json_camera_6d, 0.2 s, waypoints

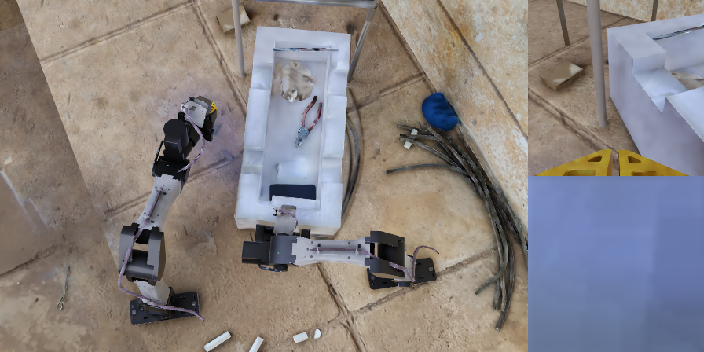R 53 155 1399, 6 -27 96, 100 9 -3, 93. L -149 -196 1370, 45 -76 46, 89 44 -14, 2. Camera 1511, -1 -27 -96
{"right": {"position": [0.053, 0.155, 1.399], "rotation": [0.082, -0.959, -0.272, 0.995, 0.094, -0.032], "gripper": 0.093}, "left": {"position": [-0.149, -0.196, 1.370], "rotation": [0.099, -0.472, -0.876, 0.889, 0.438, -0.136], "gripper": 0.002}}

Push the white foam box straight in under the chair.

{"right": {"position": [0.072, 0.109, 1.399], "rotation": [0.047, -0.926, -0.375, 0.996, 0.071, -0.051], "gripper": 0.093}, "left": {"position": [-0.148, -0.196, 1.368], "rotation": [0.102, -0.476, -0.874, 0.888, 0.440, -0.136], "gripper": 0.003}}
